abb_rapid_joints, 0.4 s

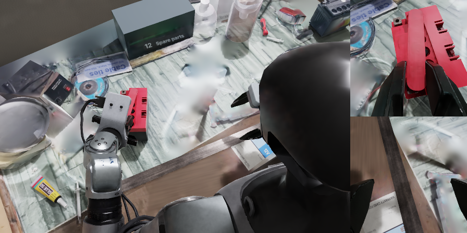R joints -70 -73 78 -20 54 9 29, 226 -45 91, 7 75 -65, 99 -11 -2, 81. L joints -10 47 16 -29 -27 60 -27, 298 218 93, 73 -30 -61, -45 -89 -10, 20. Camera -35 175 701, 45 -11 -89, -23 -97 0
T_ROB_R: MoveAbsJ [-69.5,-72.7,78.4,-20.0,54.0,9.0,29.4], vmax, fine, tool0;
T_ROB_R: g_MoveTo 81.2;
T_ROB_L: MoveAbsJ [-9.6,47.2,16.4,-29.5,-27.4,59.6,-27.4], vmax, fine, tool0;
T_ROB_L: g_MoveTo 19.5;

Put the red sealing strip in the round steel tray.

T_ROB_R: MoveAbsJ [-69.5,-73.0,78.1,-20.1,53.9,8.7,29.4], vmax, fine, tool0;
T_ROB_R: g_MoveTo 81.8;
T_ROB_L: MoveAbsJ [-9.8,47.4,16.4,-29.4,-27.8,60.5,-27.5], vmax, fine, tool0;
T_ROB_L: g_MoveTo 0.0;
